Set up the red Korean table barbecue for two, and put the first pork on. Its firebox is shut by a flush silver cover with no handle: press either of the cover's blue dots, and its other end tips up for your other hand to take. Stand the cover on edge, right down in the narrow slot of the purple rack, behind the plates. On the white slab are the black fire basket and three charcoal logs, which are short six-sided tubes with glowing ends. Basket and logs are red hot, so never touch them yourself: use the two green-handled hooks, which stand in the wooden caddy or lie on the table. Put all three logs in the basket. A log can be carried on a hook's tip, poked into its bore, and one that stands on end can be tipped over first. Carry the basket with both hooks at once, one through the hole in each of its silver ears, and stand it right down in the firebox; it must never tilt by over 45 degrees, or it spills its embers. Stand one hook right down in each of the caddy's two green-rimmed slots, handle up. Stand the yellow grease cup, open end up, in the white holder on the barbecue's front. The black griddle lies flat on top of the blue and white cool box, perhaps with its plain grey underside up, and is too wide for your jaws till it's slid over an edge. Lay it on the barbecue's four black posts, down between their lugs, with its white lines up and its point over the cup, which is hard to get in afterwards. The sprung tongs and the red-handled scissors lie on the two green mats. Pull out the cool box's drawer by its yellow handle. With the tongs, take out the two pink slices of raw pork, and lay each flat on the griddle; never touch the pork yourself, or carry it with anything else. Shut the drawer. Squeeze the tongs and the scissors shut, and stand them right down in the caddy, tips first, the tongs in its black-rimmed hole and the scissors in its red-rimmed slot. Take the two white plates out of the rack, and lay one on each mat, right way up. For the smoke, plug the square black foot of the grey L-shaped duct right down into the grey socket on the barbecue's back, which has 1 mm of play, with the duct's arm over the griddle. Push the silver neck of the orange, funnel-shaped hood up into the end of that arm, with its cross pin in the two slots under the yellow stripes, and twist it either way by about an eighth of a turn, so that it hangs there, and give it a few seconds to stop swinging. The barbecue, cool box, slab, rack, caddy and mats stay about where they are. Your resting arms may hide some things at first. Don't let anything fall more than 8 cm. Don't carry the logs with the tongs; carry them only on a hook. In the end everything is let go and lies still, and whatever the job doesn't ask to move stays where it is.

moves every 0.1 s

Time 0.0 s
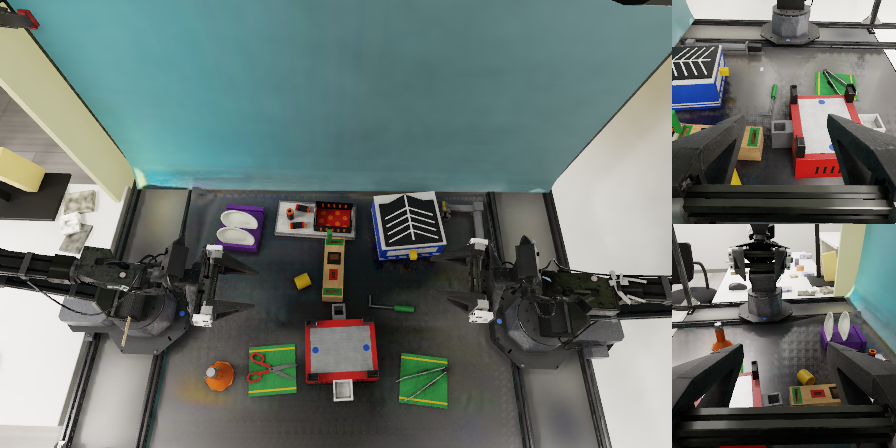C564 R544682313401503510510500600061 L459694310598520497497495400062

R493505498499499495495 L506502495505503500500
R486510495499498491495 L512504489509506500500
R476515490498496484485 L521508479517510499489
R468517487497495479488 L527510471522513498489
R463524483497494474480 L531513468526513497486
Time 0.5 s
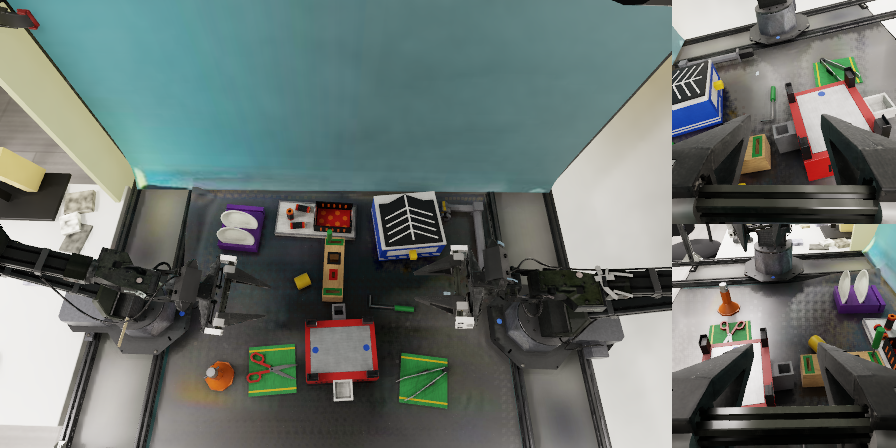C564 R536692310404527505506503600043 L465700303597522490485521403050

R462529481497494472485 L533515470527512496492
R465533478498494471478 L531518473528510496488
R467536477499494470485 L529521476529507496492
R472538476500494470482 L525523479530505497489
R475540476501495470488 L522525481530504497493
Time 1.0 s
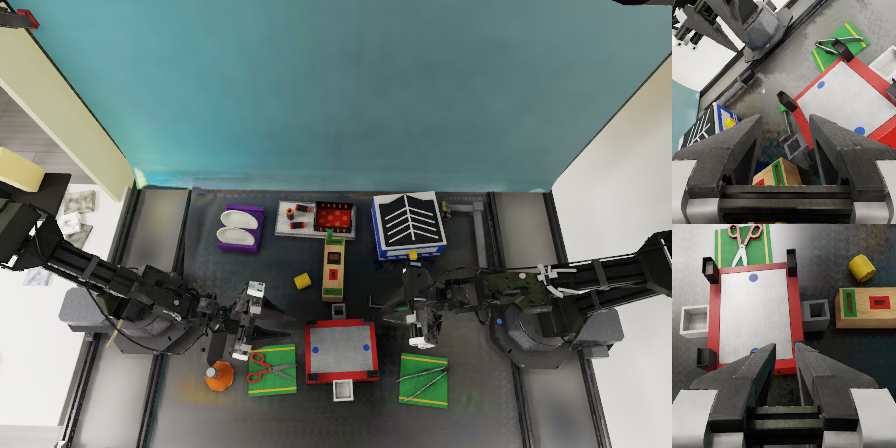C564 R523712300429570495499506600009 L477712293596525488474565429033

R480542475502495471488 L517528484530503498492
R483543476504496471494 L515527487529502498495
R487537479505496474500 L512528489530502499500
R491532481505497477500 L510528490530502499500
R493522486504498484500 L506527491529502499500
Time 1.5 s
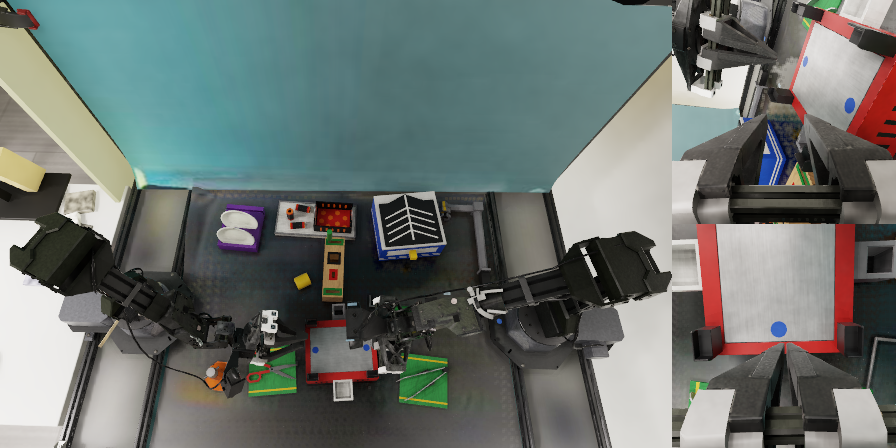C564 R519734291467594497496502600000 L482727289596529497471592472027

R495513490503498489500 L504525493528501500500
R494500495502499496500 L502518494522501499500
R494493497 L501512495516500499500
R494488499 L501504496508500499500
R494488500500499503500 L501498496
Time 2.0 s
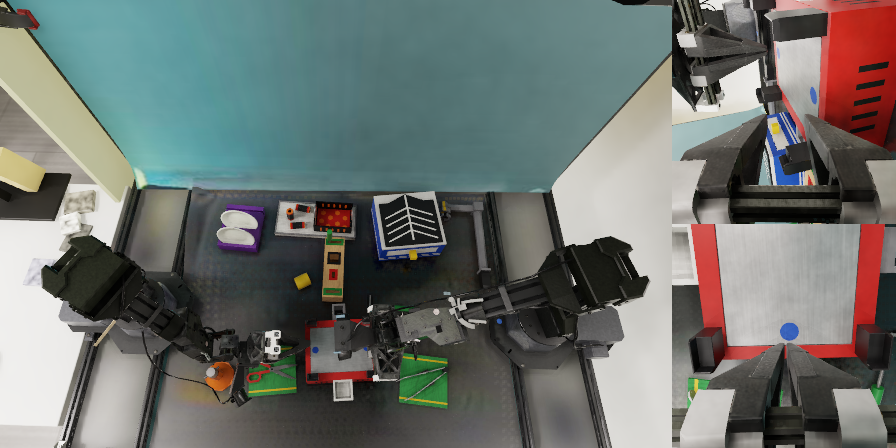C564 R519739289477597499495500600000 L482735289595530505470595501027

R495488499499499503500 L501495496
R494487500500499504500 L500495497
R495489500500499503500 L501495496
R496490500 L501495496
R498493500 L500496498
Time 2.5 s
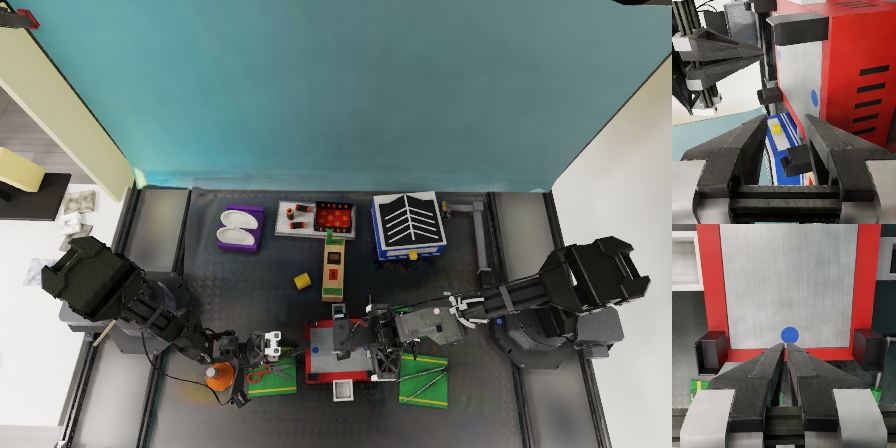C564 R518737289475597499495500600000 L482735288595530505470595501027

R499495500 L500496499
R500498500 L500497499
L500498500
hold
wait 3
R499505501
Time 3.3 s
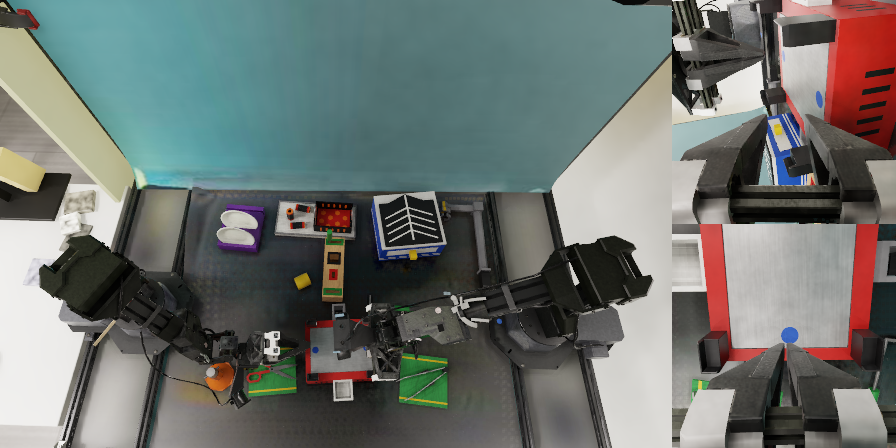C564 R517736289474597498495500600000 L482734288596529505471596500027

R498511503500501501500
R499516503
R501520503
R504519504
R506516504501502497500
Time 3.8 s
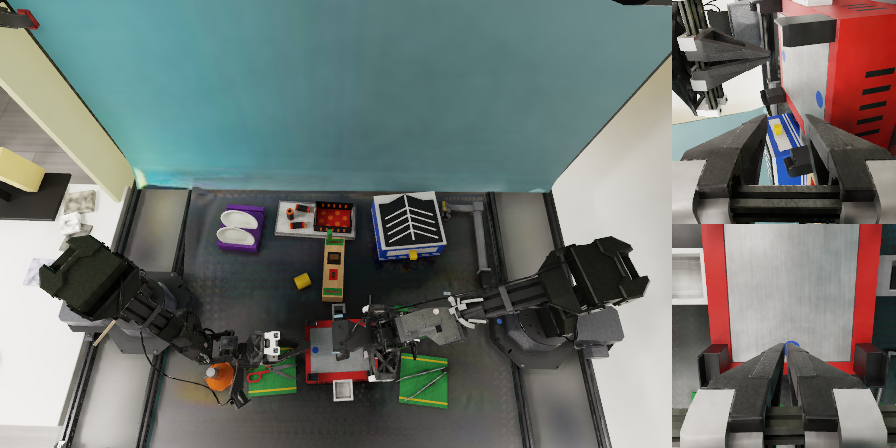C564 R515738288470595498494500600000 L482734288596529505471596500027

R507514504501502497500
R506513504500502497500
R506513503500501497500
R506512504500501497500
R505509503
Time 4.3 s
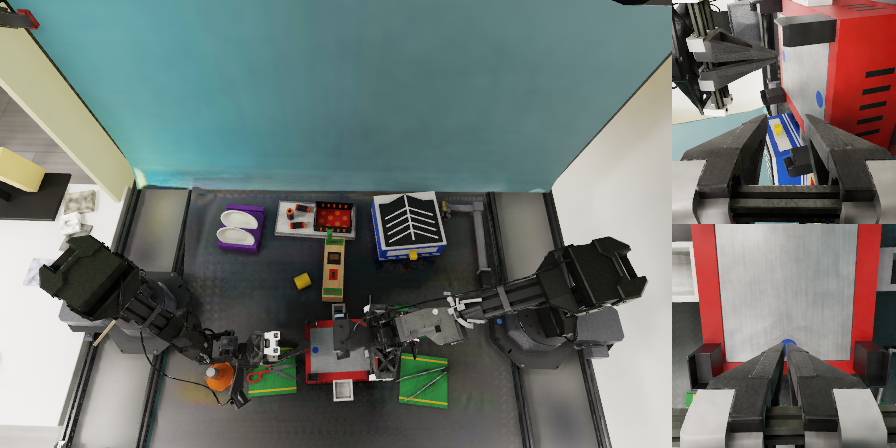C564 R516740289471596498495500600000 L482734288596529505471596500027

R503508501
R502508500
R502509500
R501508500
R502509500
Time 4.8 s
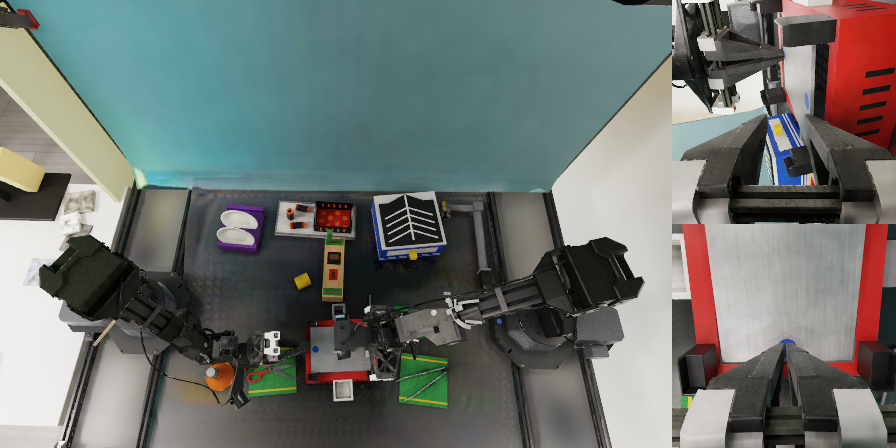C564 R517743289472596498495500600000 L482734288596529505471596500027

R502510500
R502508500
R503507500
R502506500
R502507500
R502507500
R503507500
R503507500
R502506500
R502506500
R502506500 L507502502
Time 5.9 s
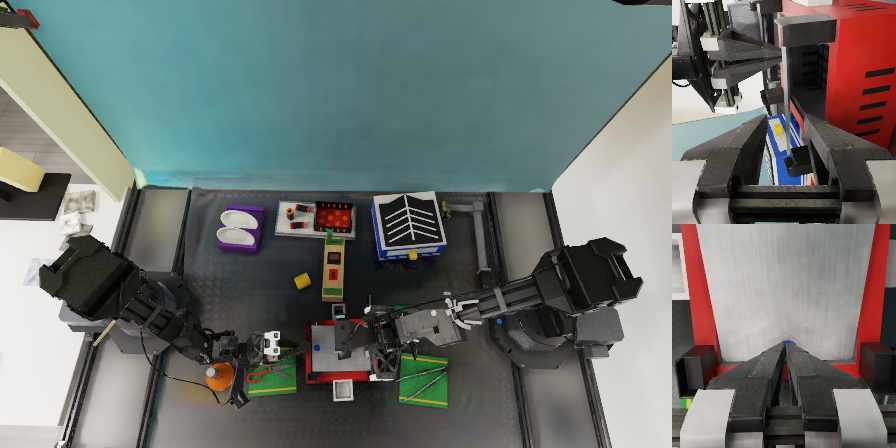C564 R517743289471596498495501600000 L482734288596529505471596500027

R503507500 L513503504499500499500
R502506500 L513504504
R502506501 L513504502
R503507500 L514503501
R502506500 L514504500
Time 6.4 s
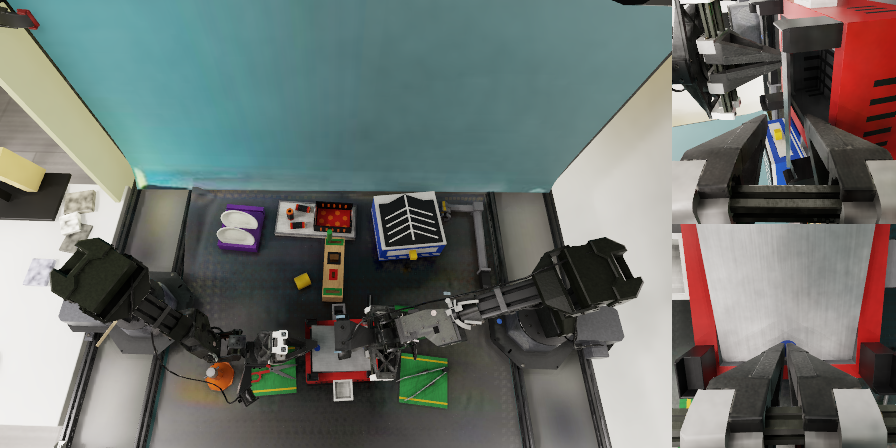C564 R517743289471596498495501600000 L487735288596528504472596499027

R503507500 L512503501
R502506500 L511503500
R502506500 L510503500
R503507500 L511503502
R502507500 L511503502
